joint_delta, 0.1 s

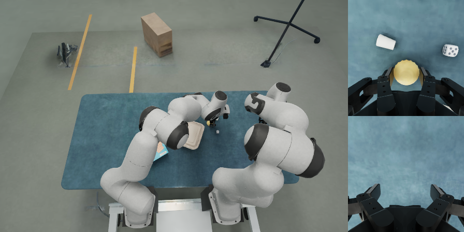R joints -24 -2 -6 -141 -1 139 23, 408 -483 161, -1 -1 -100, -99 11 1, 85. L joints -35 42 -12 -99 12 139 -8, 470 -223 20, 0 1 -100, -100 -1 0, 44. Camera -111 46 1215, 47 -1 -88, -3 -100 0

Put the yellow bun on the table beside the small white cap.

R500498500499501500500501 L501503499503499500501460
